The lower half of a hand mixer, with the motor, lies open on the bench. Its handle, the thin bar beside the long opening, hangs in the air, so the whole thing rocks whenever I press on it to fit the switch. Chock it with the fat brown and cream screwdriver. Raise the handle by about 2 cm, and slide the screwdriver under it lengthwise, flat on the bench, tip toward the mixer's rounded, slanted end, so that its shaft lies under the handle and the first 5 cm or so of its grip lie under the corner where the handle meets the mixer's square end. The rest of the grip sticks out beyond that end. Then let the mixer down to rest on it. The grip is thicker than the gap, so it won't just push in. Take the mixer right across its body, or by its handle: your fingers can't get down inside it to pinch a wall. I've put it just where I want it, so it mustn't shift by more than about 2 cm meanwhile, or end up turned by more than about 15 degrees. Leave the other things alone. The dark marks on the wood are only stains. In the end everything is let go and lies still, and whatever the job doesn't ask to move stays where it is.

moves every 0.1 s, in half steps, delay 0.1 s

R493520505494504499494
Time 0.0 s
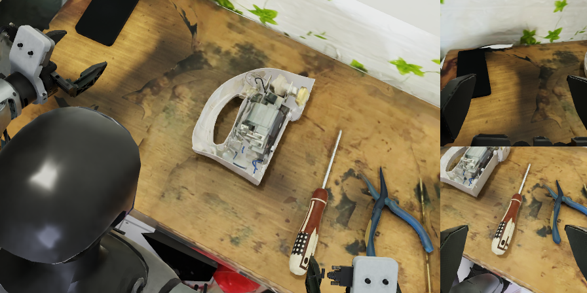C568 R542698289498559581599510495082e517693231 L449700370562530572576499435082e416711305

R488540511489510498494
R478574520479516495486
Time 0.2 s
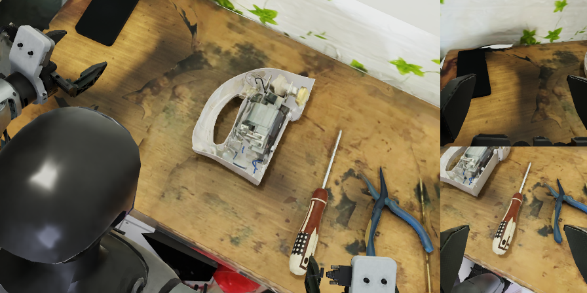C568 R540701289499561579599511492077e516694231 L449700370562530572576499435082e416711305

R472596526473522492489
R466604528471524493483
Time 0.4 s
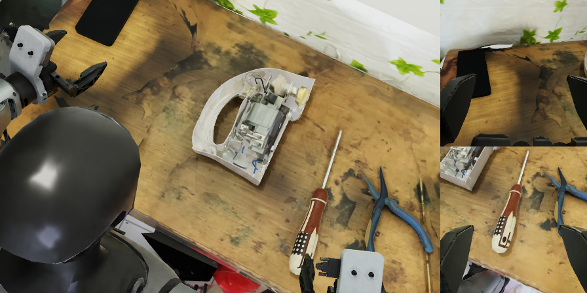C568 R540709291509567574598506483067e514695230 L449700370562530572576499435082e416711305

R451604531472518498488
R454582529480512499489
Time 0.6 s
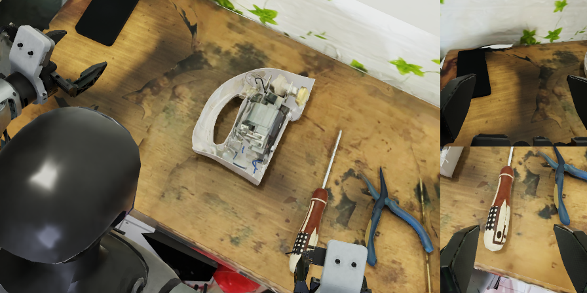C568 R538718293516573566597502475057e513696230 L449700370562530572576499435082e416711305

R464564522483508500494
R479534512490504500500
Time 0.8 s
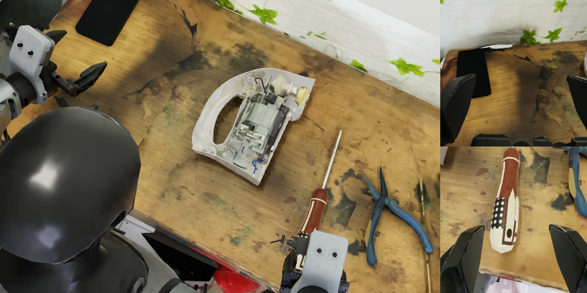C568 R535725295518577562596501471052e512697232 L449700370562530572576499435082e416711305

R486516505
R493504500e501494494
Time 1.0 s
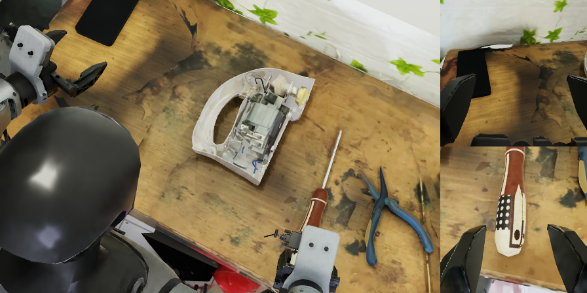C568 R534727295518578559595500470051e512698233 L449700370562530572576499435082e416711305

R493500505
R495498506
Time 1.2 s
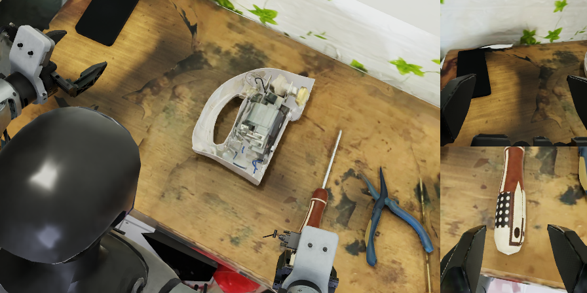C568 R533727295518579559596500471051e512698233 L449700370562530572576499435082e416711305

R496496505
R497498502
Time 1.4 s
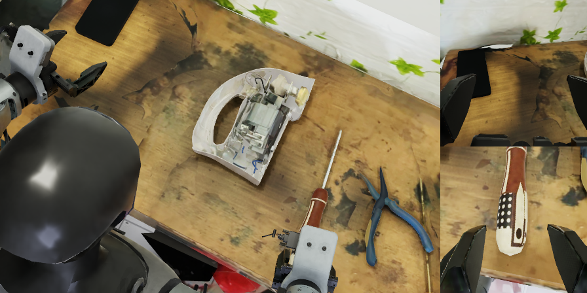C568 R533727296518578560596500471051e513698233 L449700370562530572576499435082e416711305

hold
hold
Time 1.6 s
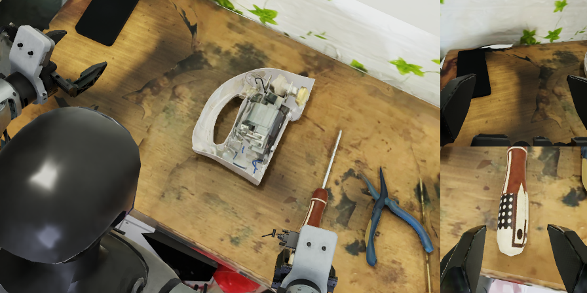C568 R533727296518578560596500471051e513698233 L449700370562530572576499435082e416711305

hold
hold
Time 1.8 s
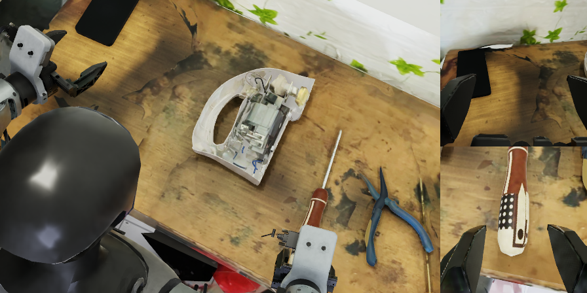C568 R533726296518578560596500471051e513698233 L449700370562530572576499435082e416711305

hold
hold
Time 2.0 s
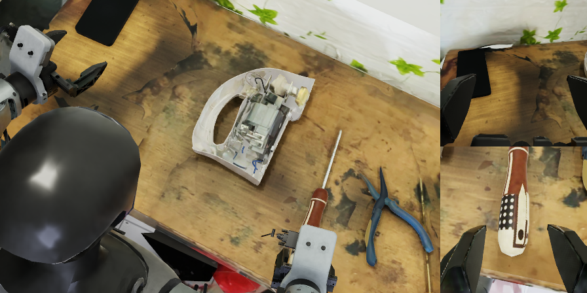C568 R533726296518578560596500471051e513698232 L449700370562530572576499435082e416711305

R502512503
R505522507
R507532507
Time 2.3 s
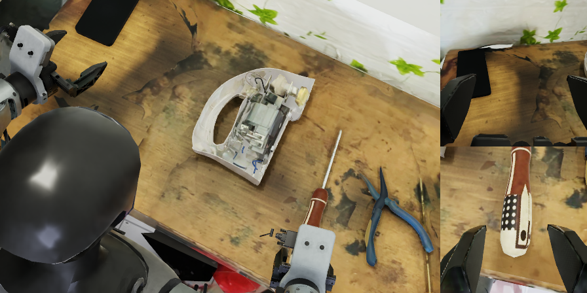C568 R532728296516578561596501472051e512697232 L449700370562530572576499435082e416711305

R510534508e505486487
R509534506e506486488
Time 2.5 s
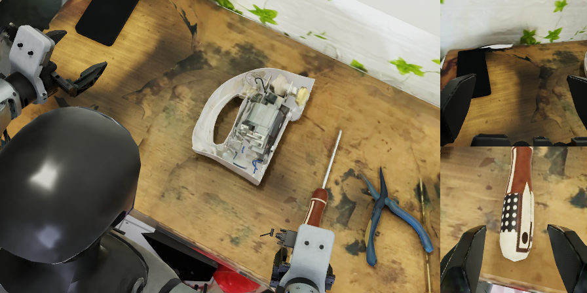C568 R533731297517578560596501472051e513696231 L449700370562530572576499435082e416711305

R506530508
R501530509
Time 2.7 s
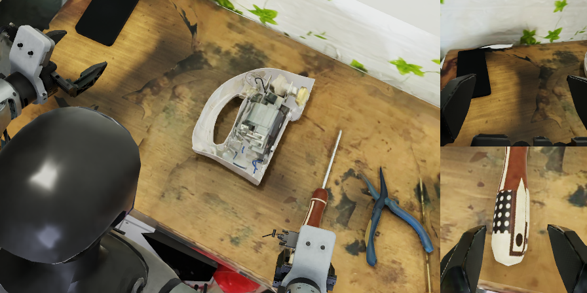C568 R533733298516578560596501472051e513695230 L449700370562530572576499435082e416711305

R508530504
R507520503
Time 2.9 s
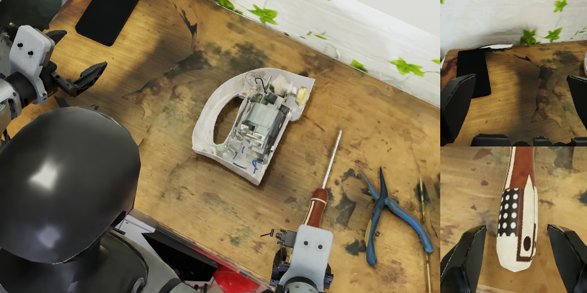C568 R533736298517578560596501472051e513695230 L449700370562530572576499435082e416711305

R506510501
R504502499501500497460
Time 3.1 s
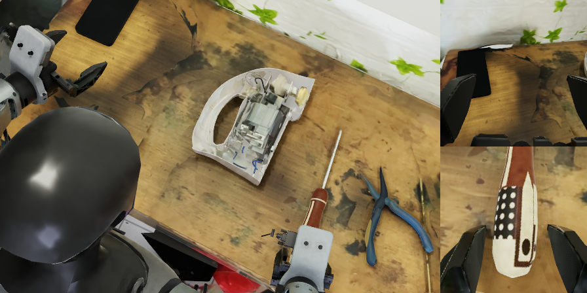C568 R533737298517578560596501472051e513695230 L449700370562530572576499435082e416711305

R506502498501500497460
R504500499501500497462
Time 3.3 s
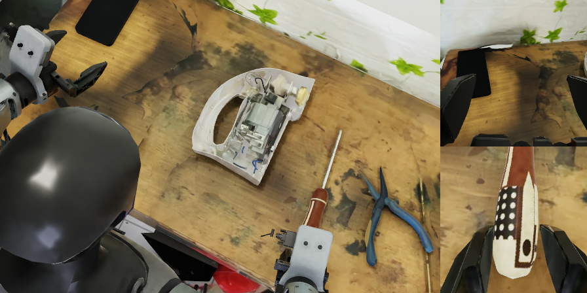C568 R534737298517578561596501472030e513695230 L449700370562530572576499435082e416711305

R504502499499500498471
R503502498499502498471
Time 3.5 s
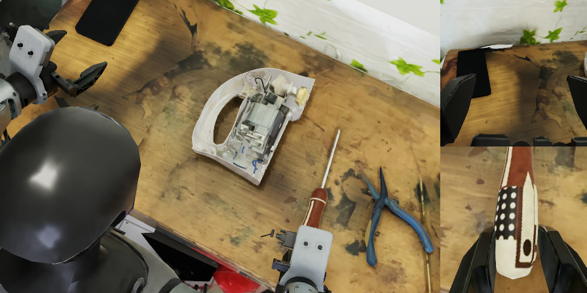C568 R534737298517578561596501472030e513695230 L449700370562530572576499435082e416711305

R502502496498502501471
R499482498
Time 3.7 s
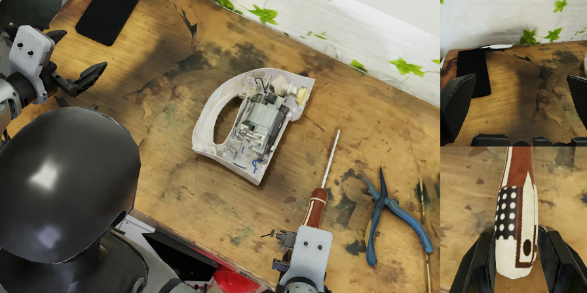C568 R534737298517578561596501472030e513695230 L449700370562530572576499435082e416711305

R497462499
R493432500
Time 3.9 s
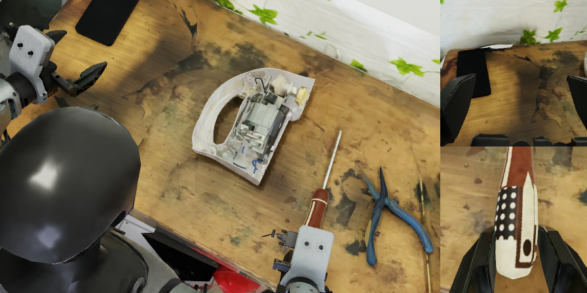C568 R534735297518579558596500471030e513696231 L449700370562530572576499435082e416711305

R488408508
R487406506e550494534
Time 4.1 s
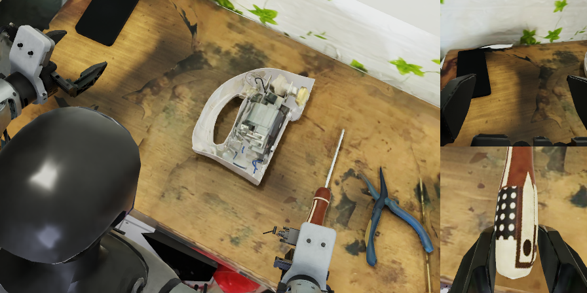C568 R534728299519578560595500470030e516697234 L449700370562530572576499435082e416711305

R483418497
R481450496499494506490
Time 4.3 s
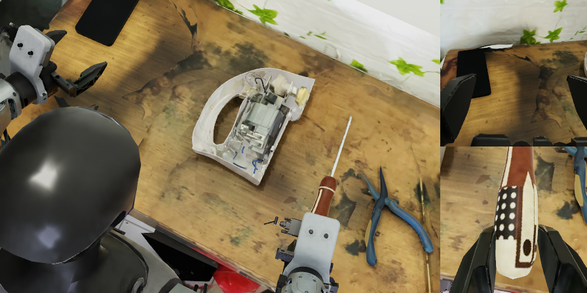C568 R534721298521579558596496472030e520695236 L449700370562530572576498435082e416711305

R484470509506498508490
R493488507506500505490
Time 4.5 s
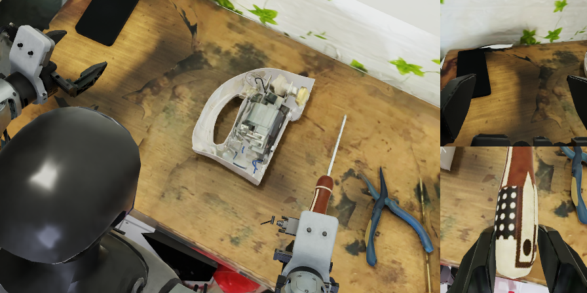C568 R532718298518579558596498473030e523692236 L449700370562530572576498435082e416711305

R499492506
R499494506
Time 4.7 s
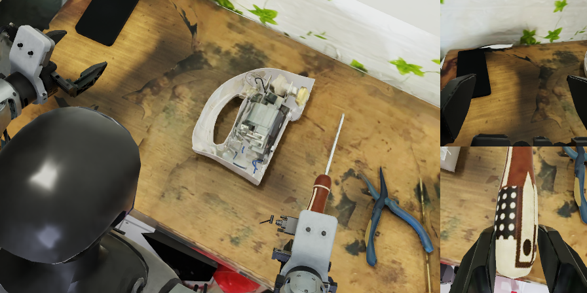C568 R532718298518579559596499472030e523692236 L449700370562530572576498435082e416711305

R501494504
R501494504
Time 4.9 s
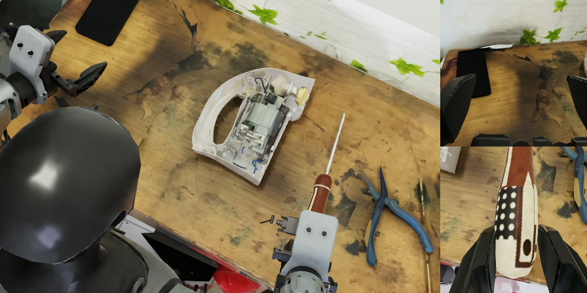C568 R532718298518579559596499472030e523693236 L449700370562530572576498435082e416711305

R499496503
R499498503
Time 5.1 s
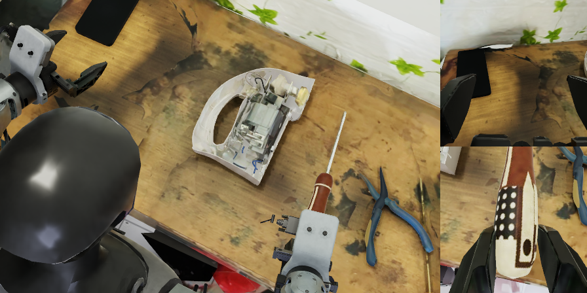C568 R532718298518578560596499472030e523693236 L449700370562530572576498435082e416711305

hold
hold
